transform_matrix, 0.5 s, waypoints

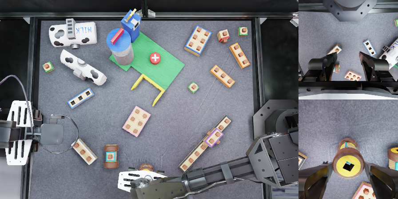R -148 2 88, 0 1 -100, 12 99 1, 51. L -7 305 192, 0 -1 -100, 100 -1 0, 53. Camera 2 -9 844, 12 0 -99, 0 -100 0
right matrix: -0.993 0.119 -0.001 -0.148 0.119 0.993 0.011 0.002 0.002 0.010 -1.000 0.088; gripper: 0.051
left matrix: 0.006 1.000 0.003 -0.007 1.000 -0.006 -0.011 0.305 -0.011 0.003 -1.000 0.192; gripper: 0.053

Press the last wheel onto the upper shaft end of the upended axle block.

right matrix: -0.993 0.119 -0.004 -0.149 0.119 0.993 0.020 0.005 0.006 0.019 -1.000 0.084; gripper: 0.011
left gripper: 0.054
